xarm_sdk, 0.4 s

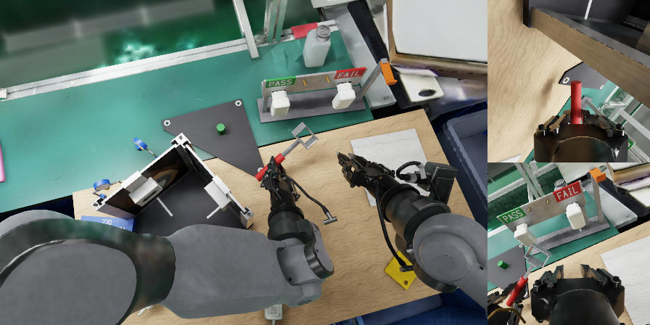R 623 -50 114, 61 39 -69, 23 -92 -32, 30. L 591 95 63, 79 22 -57, 24 75 62, 18. Camera 363 114 768, 28 7 -96, 23 -97 0
right.set_servo_cartesian([622.6, -50.3, 114.3, -155.2, -40.7, -2.7])
right.set_gripper_position(287)
left.set_servo_cartesian([591.1, 95.4, 63.2, 132.9, 32.6, 132.5])
left.set_gripper_position(173)

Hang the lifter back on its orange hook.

right.set_servo_cartesian([617.4, -30.5, 132.1, -149.9, -26.9, -13.6])
left.set_servo_cartesian([591.0, 95.6, 63.1, 133.0, 32.6, 132.5])
left.set_gripper_position(0)
